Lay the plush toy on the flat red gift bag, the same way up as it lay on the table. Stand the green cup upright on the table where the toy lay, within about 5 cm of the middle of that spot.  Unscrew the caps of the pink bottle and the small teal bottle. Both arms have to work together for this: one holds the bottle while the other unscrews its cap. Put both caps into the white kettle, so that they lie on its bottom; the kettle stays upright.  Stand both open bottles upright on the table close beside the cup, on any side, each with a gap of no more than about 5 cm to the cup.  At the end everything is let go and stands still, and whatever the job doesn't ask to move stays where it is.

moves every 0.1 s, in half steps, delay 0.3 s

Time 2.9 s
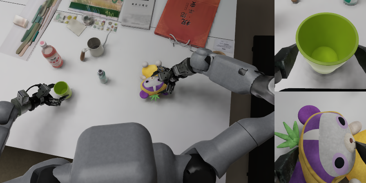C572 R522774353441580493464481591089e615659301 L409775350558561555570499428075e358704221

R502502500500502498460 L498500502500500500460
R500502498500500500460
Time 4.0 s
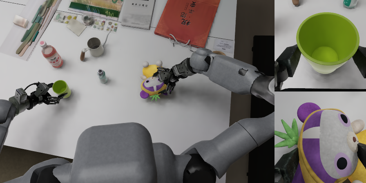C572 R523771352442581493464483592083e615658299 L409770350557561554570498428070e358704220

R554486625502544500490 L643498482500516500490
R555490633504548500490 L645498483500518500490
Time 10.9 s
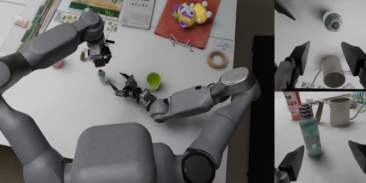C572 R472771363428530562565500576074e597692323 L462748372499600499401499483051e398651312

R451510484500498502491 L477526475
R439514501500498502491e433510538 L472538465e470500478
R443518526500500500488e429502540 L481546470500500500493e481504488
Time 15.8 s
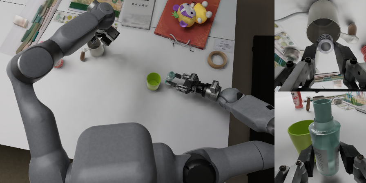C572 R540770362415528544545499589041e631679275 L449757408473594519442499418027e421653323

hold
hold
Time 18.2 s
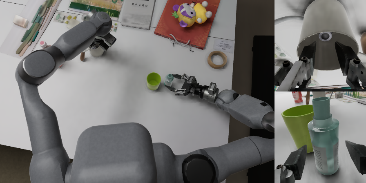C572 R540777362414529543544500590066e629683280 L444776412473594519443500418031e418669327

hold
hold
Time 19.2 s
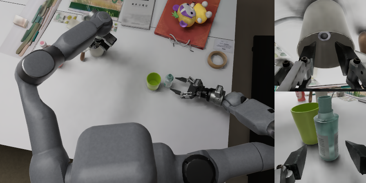C572 R549775356414530541543501590066e632683268 L445773411472594519443500418031e418668327

R504486504 L473412477494476485500
R496494502 L420420477493456477506
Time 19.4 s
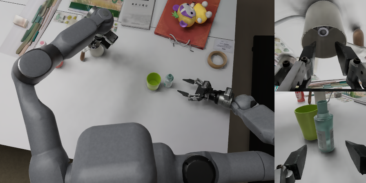C572 R556771353414530542544501590066e634684258 L447765409472594518443499418031e417663326

L394424474492444469506
L374428473492440465509
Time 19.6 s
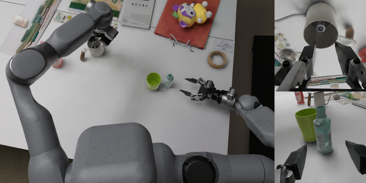C572 R557769353415530543545500589066e634685255 L446755406475596515447499415031e414660323

L380428472494440463507
L382426472500440464509e415478432
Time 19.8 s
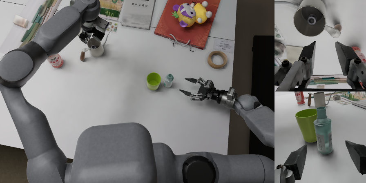C572 R557769353414529543545500590066e634685255 L438748403482598507462500407034e406657320

L382426474502440464507e420478424
L374428473506440466509
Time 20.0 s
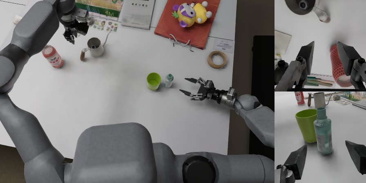C572 R557769353414529543545500590066e634685255 L425741399494600501484500401038e396657314

L376432471508440467506
L402446476509452471507
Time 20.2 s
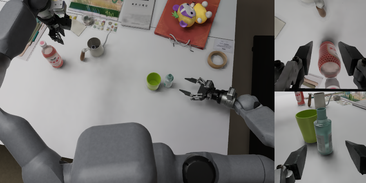C572 R557769353414529543544500590066e634685255 L414733396509600501505500400043e387655307

L429460484509464477500
L468496494506478487500e480494467
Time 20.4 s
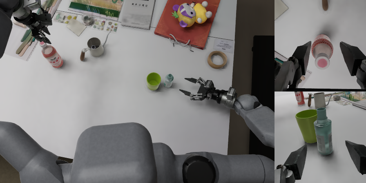C572 R557769353414529543544500590066e634685255 L400727393520598506527500404048e379655299

L494524503503490494500e495492487
L500526498
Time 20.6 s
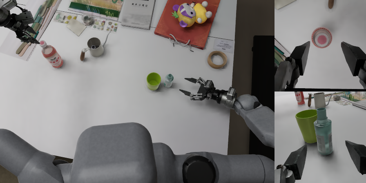C572 R557769353414529543544500590066e634685255 L389721391529595514545499411053e372656290

L500510498
hold
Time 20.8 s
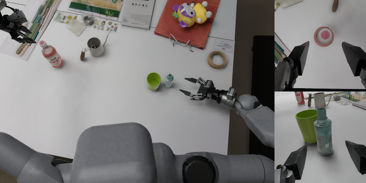C572 R557769353414529543544500590066e634685255 L388723391531593517549499413053e371656288

hold
L505514505
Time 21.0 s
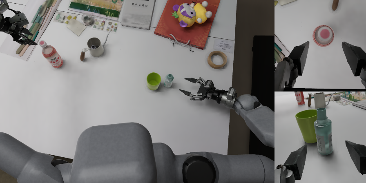C572 R557769353414529543544500590066e634685255 L388724391531594517549499413053e371656288

L511526507
L517544506500500500495
L521552509500500500495
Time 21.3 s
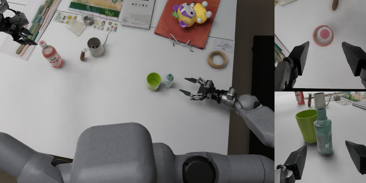C572 R557769353414529543544500590066e634685255 L388724391531594517549499413053e371656288

L518546504498500500492e507500511
L512534503498500500494e509494509
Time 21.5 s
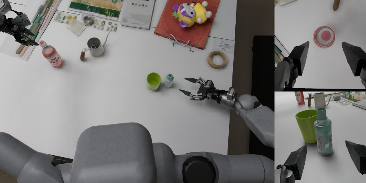C572 R557769353414529543544500590066e634685255 L389727392531594517549500413053e370657289

L502516502500500502460
L500504500500500500460
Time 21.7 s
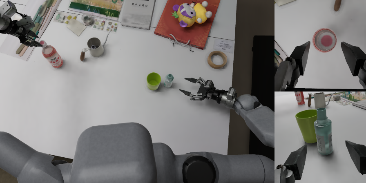C572 R557769353414529543544500590066e634685255 L391732393531593517549499413050e371658289

L500502498500500500466
L500502500500500500472
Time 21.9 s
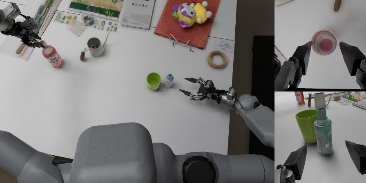C572 R557769353414529543544500590066e634685255 L392735394531594517549499413035e371658290

L500484498500500500472e510480501
L500466498500500500472e512472499
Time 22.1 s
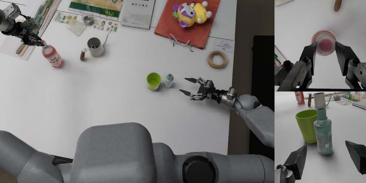C572 R557769353414529543544500590066e634685255 L392735394531594517549499413030e371657290

L517444492500506500490
L540430489502514500490
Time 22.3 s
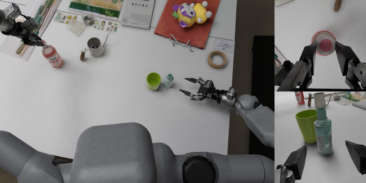C572 R557769353414529543544500590066e634685255 L392735393531594517549499413030e372657290

L580444471502528500490
L610464456502538500490
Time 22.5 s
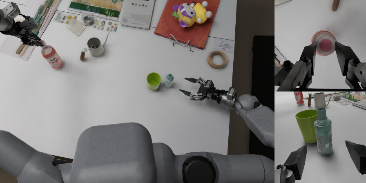C572 R557769353414529543544500590066e634685255 L393732392531594515549498413030e373654290

L631474445500544498490
L634476443502546500490
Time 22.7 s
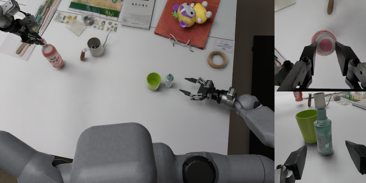C572 R557769353414529543544500590066e634685255 L398727390532594514543499410030e373651289

L636478441502546500490
L636480441502546498490
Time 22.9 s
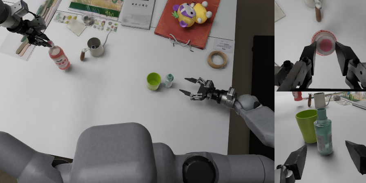C572 R557769353414529543544500590066e634685255 L409724385534594509530498405030e374649288

L636484439500546498490
L634486439500546500490
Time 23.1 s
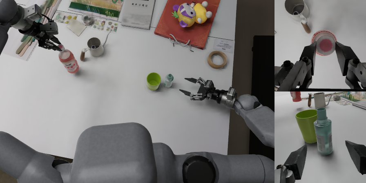C572 R557769353414529543544500590066e634685255 L423723379534594504514499401030e375647288

L634490439502548500490
L632494439502546498490
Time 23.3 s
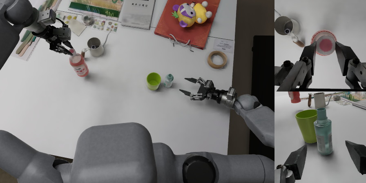C572 R557769353414529543544500590066e634685255 L436722373535594498498499400030e377645290

L632500441500546498490
Re501508492 L632506441500546500490
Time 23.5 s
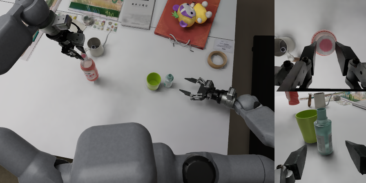C572 R557769353414529543544500590066e634685255 L450721367534594492481499402030e381643293

R487492488e499514472 L632508441500544500490
R473480477500496500500 L632508439500544498490
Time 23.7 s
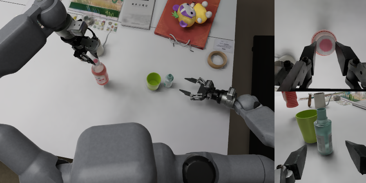C572 R557769353414529543544500590066e634685254 L463721360532594487465499406030e386641297

R445456453500492502510 L630512441500544498490
R425438435502490502510 L628514442500544498490
